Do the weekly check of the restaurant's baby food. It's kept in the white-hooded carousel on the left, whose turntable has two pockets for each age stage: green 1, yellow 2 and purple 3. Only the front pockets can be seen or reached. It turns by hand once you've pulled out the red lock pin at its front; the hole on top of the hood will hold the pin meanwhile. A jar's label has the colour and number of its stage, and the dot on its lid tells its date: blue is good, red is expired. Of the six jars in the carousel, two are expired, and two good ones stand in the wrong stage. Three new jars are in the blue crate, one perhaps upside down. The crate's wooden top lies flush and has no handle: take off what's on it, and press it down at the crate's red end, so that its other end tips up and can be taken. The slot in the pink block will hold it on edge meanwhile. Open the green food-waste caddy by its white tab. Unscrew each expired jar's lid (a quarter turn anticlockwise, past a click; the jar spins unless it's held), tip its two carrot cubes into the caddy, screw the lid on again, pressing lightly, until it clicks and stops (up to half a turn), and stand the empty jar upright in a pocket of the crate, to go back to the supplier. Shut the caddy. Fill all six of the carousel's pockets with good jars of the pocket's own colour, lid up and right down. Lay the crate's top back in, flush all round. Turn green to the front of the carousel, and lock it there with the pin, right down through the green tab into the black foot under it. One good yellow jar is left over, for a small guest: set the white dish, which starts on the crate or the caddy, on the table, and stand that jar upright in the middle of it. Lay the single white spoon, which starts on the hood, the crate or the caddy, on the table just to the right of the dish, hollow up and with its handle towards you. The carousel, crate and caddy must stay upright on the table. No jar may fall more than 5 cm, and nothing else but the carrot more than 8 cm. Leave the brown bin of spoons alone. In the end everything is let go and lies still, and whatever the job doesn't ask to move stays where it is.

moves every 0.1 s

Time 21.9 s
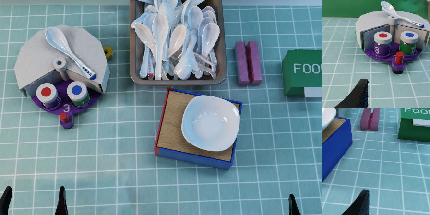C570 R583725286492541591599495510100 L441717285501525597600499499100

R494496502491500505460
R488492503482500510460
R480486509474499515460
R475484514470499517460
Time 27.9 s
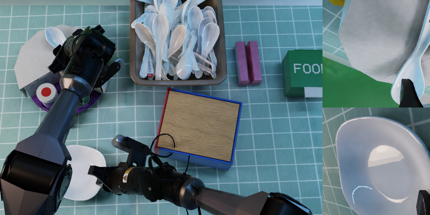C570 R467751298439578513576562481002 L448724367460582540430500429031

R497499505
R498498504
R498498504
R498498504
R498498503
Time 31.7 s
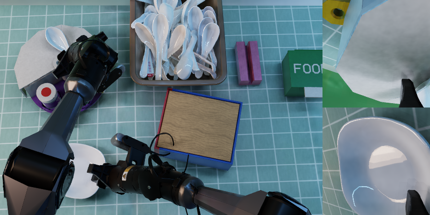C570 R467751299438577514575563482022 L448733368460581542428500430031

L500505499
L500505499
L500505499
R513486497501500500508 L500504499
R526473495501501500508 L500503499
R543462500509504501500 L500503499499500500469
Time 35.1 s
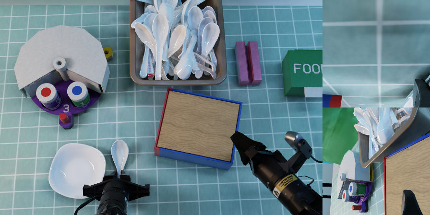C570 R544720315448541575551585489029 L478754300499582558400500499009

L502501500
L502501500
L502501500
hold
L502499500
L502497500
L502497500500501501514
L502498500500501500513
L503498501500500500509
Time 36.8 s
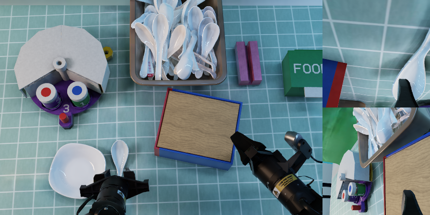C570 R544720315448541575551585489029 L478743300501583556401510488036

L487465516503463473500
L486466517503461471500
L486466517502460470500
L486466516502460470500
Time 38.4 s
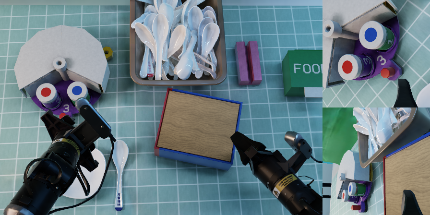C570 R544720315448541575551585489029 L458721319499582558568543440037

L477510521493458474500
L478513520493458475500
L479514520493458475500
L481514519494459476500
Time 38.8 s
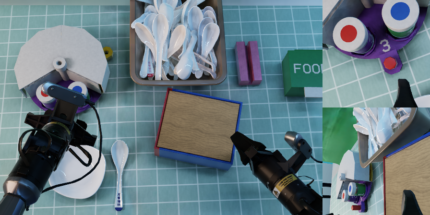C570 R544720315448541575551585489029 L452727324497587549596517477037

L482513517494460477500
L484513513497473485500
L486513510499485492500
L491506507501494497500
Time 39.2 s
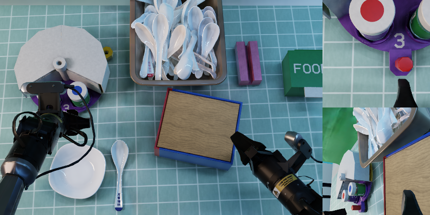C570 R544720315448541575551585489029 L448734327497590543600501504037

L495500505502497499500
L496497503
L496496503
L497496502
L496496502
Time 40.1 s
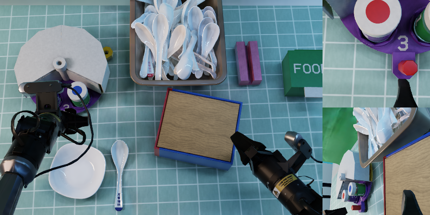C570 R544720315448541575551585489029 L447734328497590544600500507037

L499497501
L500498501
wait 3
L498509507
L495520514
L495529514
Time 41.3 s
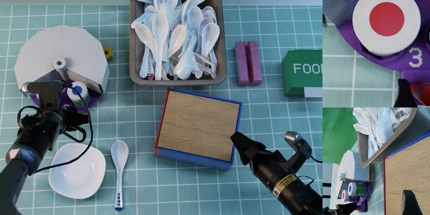C570 R544720315448541575551585489029 L445745333497589545600500506037

L499512498
L499507498
L499507497
L499507497
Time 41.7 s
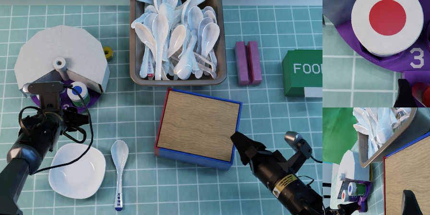C570 R544720315448541575551585489029 L445745333497589546600500506037

L499507497
L499505497498500500463
L499503498499500500463
L500502498500500500478
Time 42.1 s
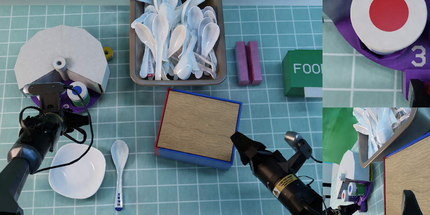C570 R544720315448541575551585489029 L445747333497589545600500506017

L499502498500500500484
L499501499499500500485
L499501498499500500485
L499490498
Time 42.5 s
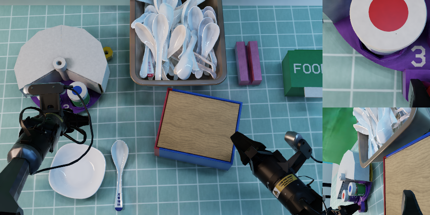C570 R544720315448541575551585489029 L445747333497589545600500506017

L499478498
L499461502
L500448506
L502437520503500500490
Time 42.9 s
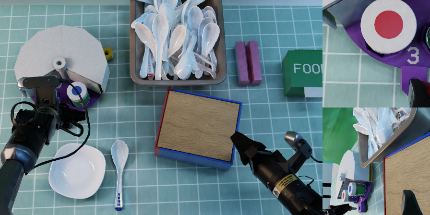C570 R544720315448541575551585489029 L444736333497590543600501507017

L504430534506500499490
L505435544505500499490
L505445547503500499490
L504468548499500499490
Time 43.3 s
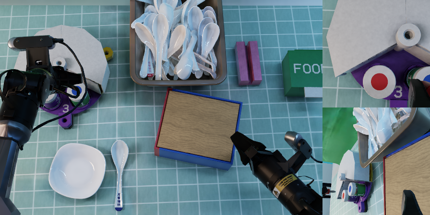C570 R544720315448541575551585489029 L445717349496588547600500507017

L504484548497501499490
L501499535
L499508520
L499505509
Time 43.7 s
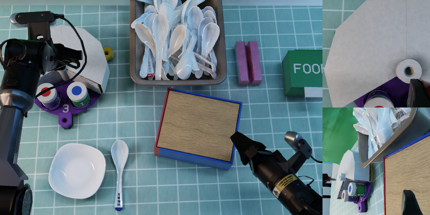C570 R544720315448541575551585489029 L444719359497590543600500507017

L501498505
L503493505
L504491505503501499490
L504492505503501499490
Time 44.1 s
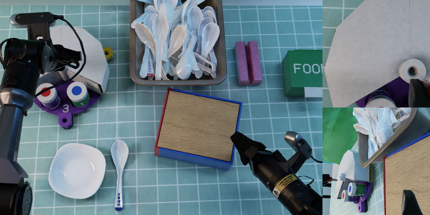C570 R544720315448541575551585489029 L443720359497590542600500507017

L504492505503501499490
L503492504
L503494503
L502496502
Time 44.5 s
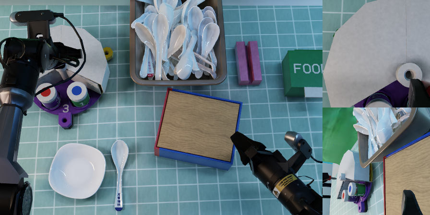C570 R544720315448541575551585489029 L444719360498590544600499506017

L501497501
L500498500
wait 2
L499504502
L497510505500499501490
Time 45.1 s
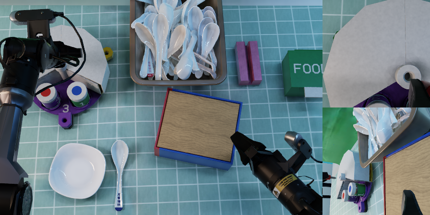C570 R544720315448541575551585489029 L444718360498589545600499506017

L497509504
L498509502
L498512500
L498516500
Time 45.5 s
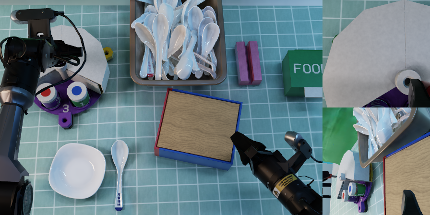C570 R544720315448541575551585489029 L444719362498589546600499506017

L498520501
L498522501
L497521500
L497519499
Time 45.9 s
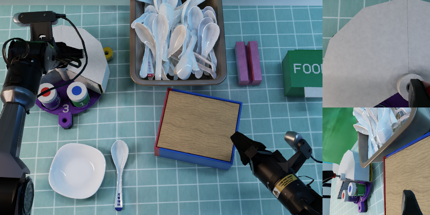C570 R544720315448541575551585489029 L444723362498589546600499506017

L498515498
L498512498
L498510498
L498509498
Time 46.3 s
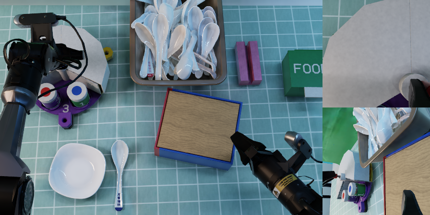C570 R544720315448541575551585489029 L444725362498589546600500506017

L498509498
L498509498
L499508498
L499505498
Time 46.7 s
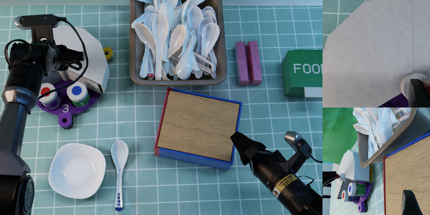C570 R544720315448541575551585489029 L443726362497589545600499507017

L499502499
L499502498
L499502498
L500502499
L500502499
L500502499
L499502499
L500502499
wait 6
L500501499499500500522
L500501499499500500522
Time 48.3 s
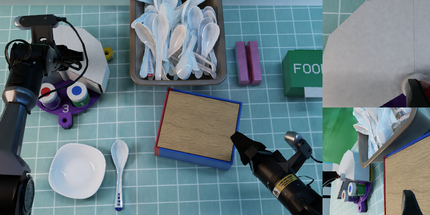C570 R544720315448541575551585489029 L443727362497590544600500507028

L500501499500500500517
L500496501
L500492503
L500491504
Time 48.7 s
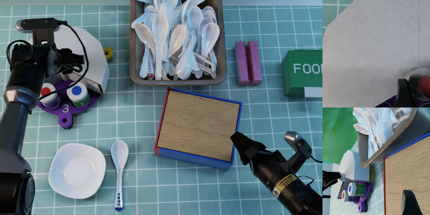C570 R544720315448541575551585489029 L443729361497591542600500507037

L501492504
L501476494
L500461484
L501457469501498499500
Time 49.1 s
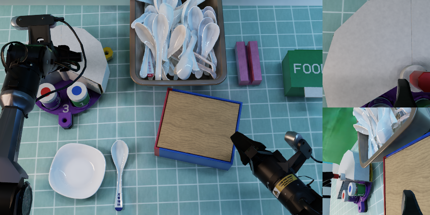C570 R544720315448541575551585489029 L443720359497589546600500507037

L503461456500497498500
L518474451499500497463
L532484451498503497463
L551494455497508497478
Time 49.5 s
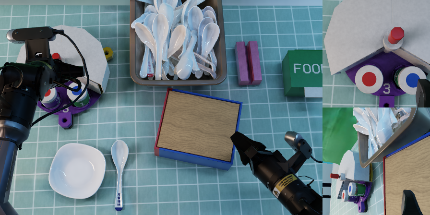C570 R544720315448541575551585489029 L450709345500588548600497506002

L562500458496512497500
L570503460496514498500
L572504460496515498500
L572504461496515498500
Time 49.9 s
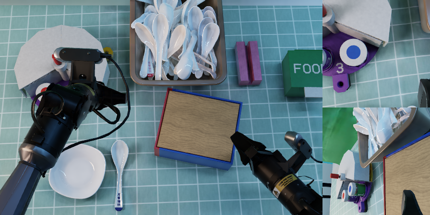C570 R544720315448541575551585489029 L474708333511588545599493489000

L570504462496515498500
L565510468495513499500
L561515474494511501500
L552527488493507503500
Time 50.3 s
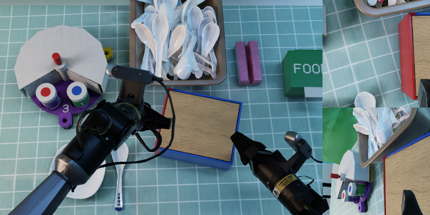C570 R544720315448541575551585489029 L496711323519590540596491474000

L544536499492504505500
L530544510491499506500
L521548517491495506500
L512539516493495505500
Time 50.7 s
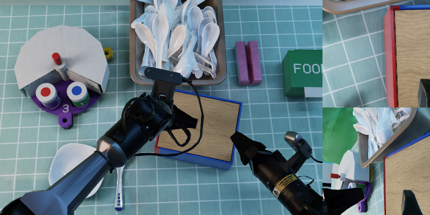C570 R544720315448541575551585489029 L507725327514594531597493476000

L507529513495496504500
L502516507497497503500
L500507503498498502500
L498504501
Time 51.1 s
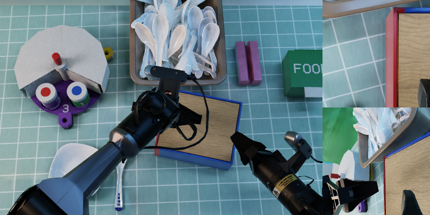C570 R544720315448541575551585489029 L508729329512595529597494478000

L498503500
L498503500
L498503500
L498503500
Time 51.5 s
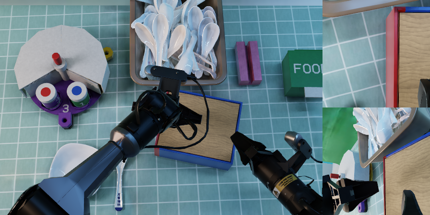C570 R544720315448541575551585489029 L508730329511595529598495479000

L499502500
hold
hold
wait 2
L499512501
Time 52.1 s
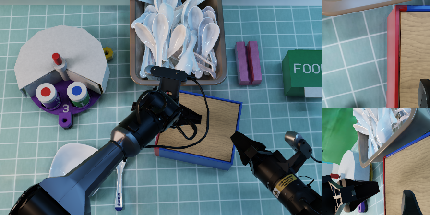C570 R544720315448541575551585489029 L508730329511595528598495479000

L499524502
L499529502
L499529501
L500524501
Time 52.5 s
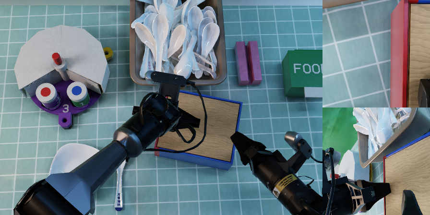C570 R544720315448541575551585489029 L508738329510595528598496479000

L500521501
L500515501
L500511500
L499508499
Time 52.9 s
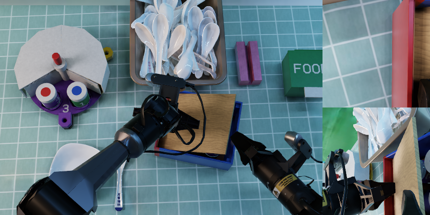C570 R544720315448541575551585489029 L508741330511595529598496479000

L499506499
L499506499
L499506498
L500505498
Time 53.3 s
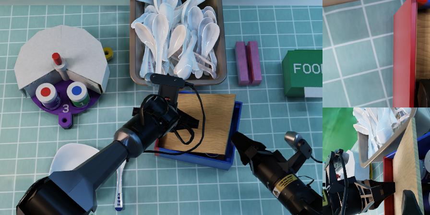C570 R544720315448541575551585489029 L508741330511595529598495479000

L500505498
L499504498
L499504498
R495504509 L500504498
R489509518500500501500 L500504498
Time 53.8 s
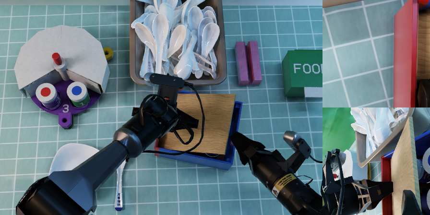C570 R544722316449543575552584487029 L508742330511595529598495479000

R485509526 L499504498
R483506528503500502500 L500504498
R485503525503500502500 L500503498
R488502520503500502500 L500503498
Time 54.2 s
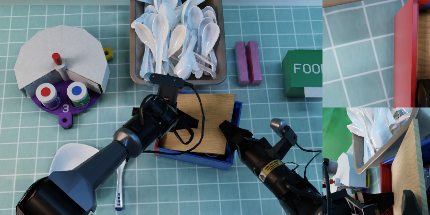C570 R539726324448542575551585487029 L508742330511595529598495479000

R492499513 L499504498
R496497507 L499504498
R498495504 L500503498
R498495503 L500504498
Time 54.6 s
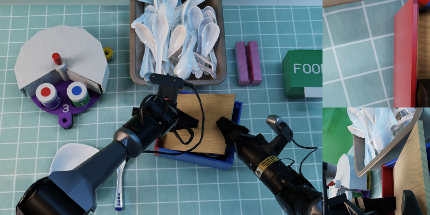C570 R538727325448541575551585488029 L508742330511595530598495479000

R498496503 L500503498
R498495503 L499503498
R499496503501500500471 L499504498
R499498502501500500471 L500504498
R500499501500500500485 L500504498
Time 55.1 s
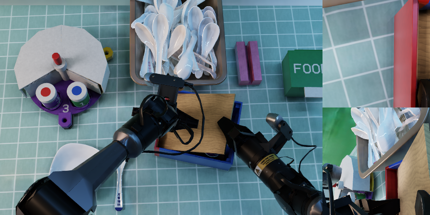C570 R537726326448540575550586489005 L508742330511595530598495479000

L500503498
L500503498
L500503498
L498486498
L496469498
L479460502499499501540
L465452509500498501540
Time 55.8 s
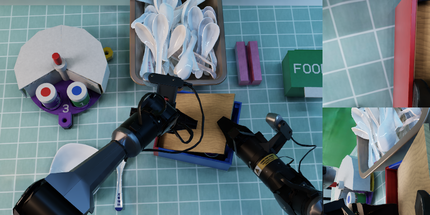C570 R537726326448540575550586489005 L506737329510596526598496479021

R508486497 L443461517501496501540
R516471495 L425473522500494503529
R521453492503500500496 L424482521501494501515
R520442491506500502496 L425486519501494500505
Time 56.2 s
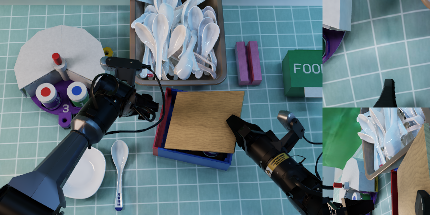C570 R542716325448540576550586490005 L482732335504597524599499487059

R516433490515499491496 L426486518502493500500
R512429489521498479496 L426485520504493500500
R513435499520500473496 L427484521505493500500
R514444509516502474496 L427484522506493500500
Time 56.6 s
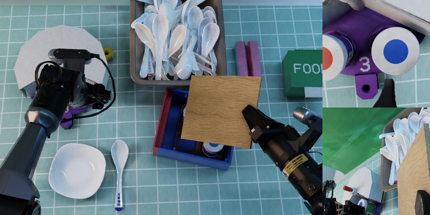C570 R546694323454533582567574508005 L456732339501597524600500497059

R518459529508505472496 L435484520506494500500
R521470544503508469496 L442484519507495500500
R524484560495507463496 L459484516507496500500
R527495571489506460496 L473485515506498500500
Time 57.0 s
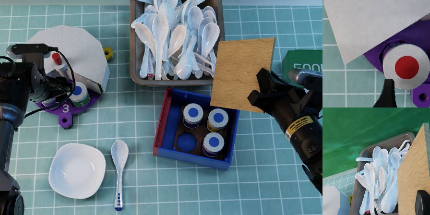C570 R552684340474544586590544504005 L437732342499597526600500504059

R526506571484502462496 L486485512506499499500
R523513568481498465496 L495485510505500499500
R518526558481494472496 L499485508505501500500
R513536551481492478496 L499485508505501500500
